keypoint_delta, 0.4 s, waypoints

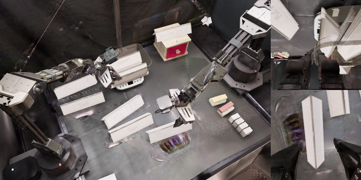R 148 839 431, -32 94 -12, -33 1 94, 63. L -73 809 627, 66 70 28, -40 1 92, 3. Camera 928, 0 82 57, 100 0 0

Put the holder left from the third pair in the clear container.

R502516489503500496498499504 L500500500503500496499500504
